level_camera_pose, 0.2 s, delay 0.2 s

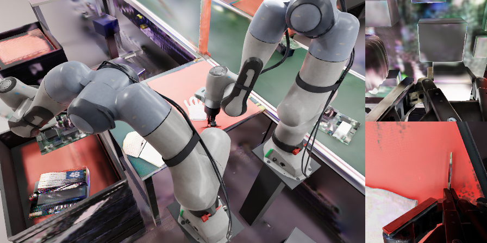R 136 923 756, -1 100 1, 10 1 -100, 4. L -629 866 695, -11 97 23, -85 3 -53, 44. Camera 940, 0 76 65, 100 0 0
R534731439499600501510501400004 L343716424489597523415503447044

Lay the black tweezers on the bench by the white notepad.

R534731439499600501509501400000 L340735426494598518416504447003
